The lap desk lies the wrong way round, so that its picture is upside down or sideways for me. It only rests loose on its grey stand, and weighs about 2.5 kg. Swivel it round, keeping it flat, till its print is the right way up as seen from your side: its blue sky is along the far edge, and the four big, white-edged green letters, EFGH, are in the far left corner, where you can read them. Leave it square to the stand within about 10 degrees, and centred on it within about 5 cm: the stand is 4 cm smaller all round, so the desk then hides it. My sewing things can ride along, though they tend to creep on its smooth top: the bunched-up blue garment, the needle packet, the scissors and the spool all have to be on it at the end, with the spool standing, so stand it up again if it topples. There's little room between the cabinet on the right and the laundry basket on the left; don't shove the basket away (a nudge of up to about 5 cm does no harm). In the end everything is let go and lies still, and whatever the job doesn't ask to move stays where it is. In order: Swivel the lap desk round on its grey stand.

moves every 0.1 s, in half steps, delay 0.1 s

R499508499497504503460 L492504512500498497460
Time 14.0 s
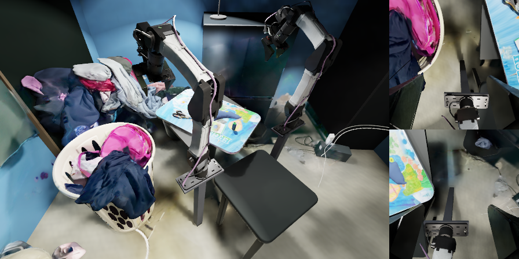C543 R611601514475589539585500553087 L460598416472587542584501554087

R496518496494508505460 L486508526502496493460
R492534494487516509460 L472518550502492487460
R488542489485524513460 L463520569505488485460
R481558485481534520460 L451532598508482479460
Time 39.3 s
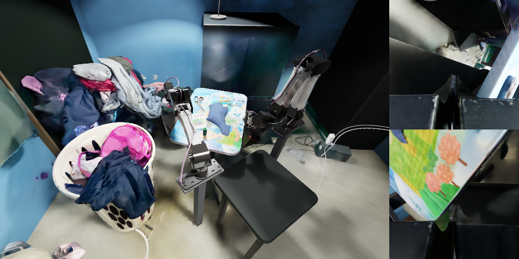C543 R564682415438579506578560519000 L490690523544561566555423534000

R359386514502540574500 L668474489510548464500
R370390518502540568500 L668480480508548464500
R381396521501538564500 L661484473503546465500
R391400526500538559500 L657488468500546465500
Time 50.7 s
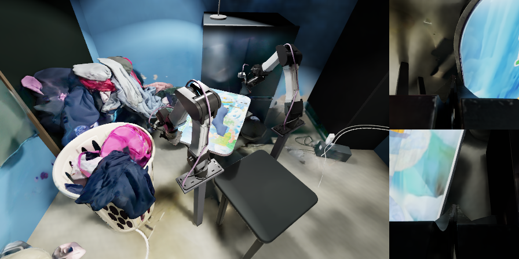C543 R583682541420560499511517598000 L476683422486587548550465579000

R480514389447494504500 L503438587541512498500
R480510367436496504500 L503420605551516497500
R480508343422496503500 L502402625560522497500
R483506332414500500500 L502398636561524496500
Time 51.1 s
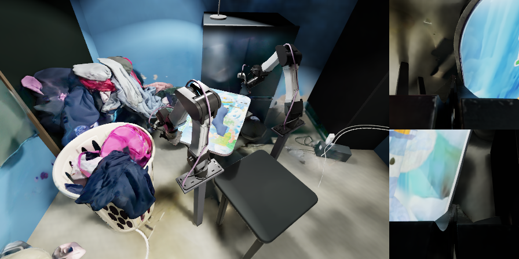C543 R583682540420559497511519598000 L476683422486587548550465579000

R488504320405502499500 L500392646564528496500
R492502316402506496500 L497396651561532496500
R494496317403508494500 L498402653560536495500
R497492314401508492500 L504410653557538492500
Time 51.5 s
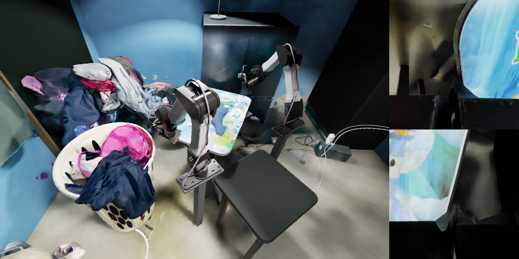C543 R584683539420560498516525595000 L474682424485586548552465578000

R498486313403510491500 L511416649554540489500
R500480312401510489500 L519422647552542486500
R500474312401512489500 L525428644551544481500
R498468313403514491500 L532432643548544478500
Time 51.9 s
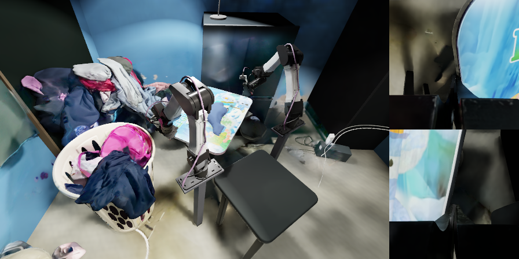C543 R587684536423564497526535590000 L469681430486586549557467575000

R497464312406514491500 L538438641546546477500
R495460313407514492500 L545442640545548473500
R491456314407516492500 L553446636544548471500
R488454314408516497500 L558450633543548467500
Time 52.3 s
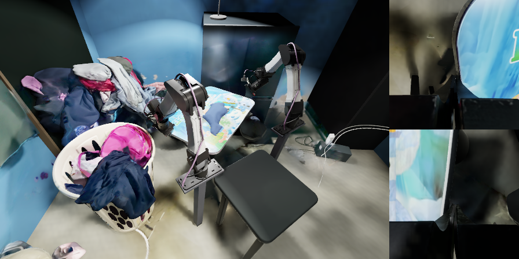C543 R592685530428570497539543582000 L464681436490587549564468570000

R487450315411516497500 L566452632541548465500
R485446314412516498500 L571456630539548462500
R484442315414518500500 L579460626538548458500
R477440313413518503500 L582462623533548456500
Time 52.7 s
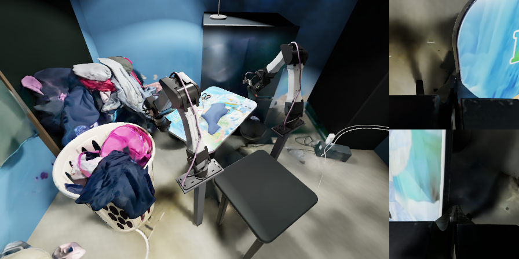C543 R597686524435576496549546574000 L460681443495587550570468564000

R471438310413518506500 L586466619532546455500
R467436311416516508500 L590470615529546455500
R463434310420516510500 L595472611528544453500
R461432317424514512500 L601476608527544452500
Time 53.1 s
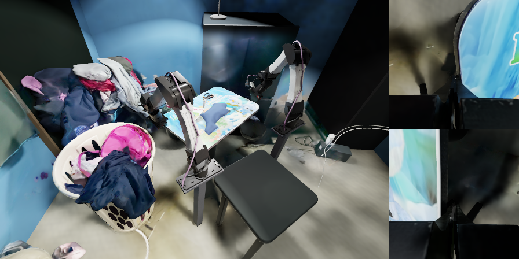C543 R600686517440580495557548567000 L456681450500586550574466558000

R455428328431514514500 L604478609527544449500
R451428345438514518500 L612480601524542449500
R451428359445512520500 L621480593522542447500
R450430373451510523500 L628478582521538446500
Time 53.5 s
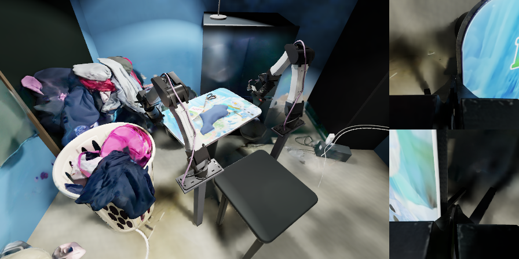C543 R603686504446583488566551556000 L450682459505586552579465551000

R448430385455506525500 L631478576520536447500
R446432398458506528500 L634478565520532447500
R444432408459504529500 L637476559520530447500
R458448444476502521500 L606490539511520458500
